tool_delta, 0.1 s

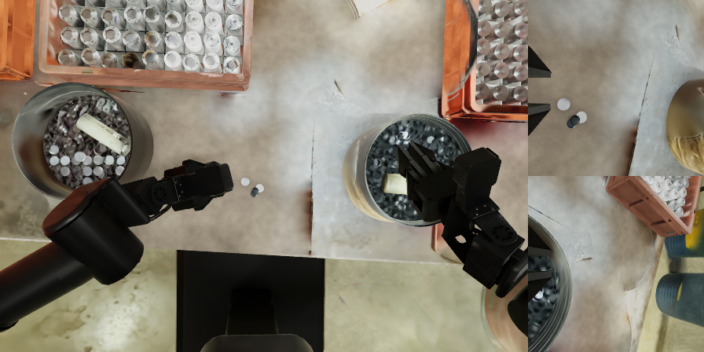R 276 645 26, -24 71 66, 94 0 33, 14. L -59 772 -18, 54 83 14, 24 0 -97, 26. Camera 867, 4 100 -2, 100 -4 0

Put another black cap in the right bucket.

R488534506493500508494 L504508529498498503499
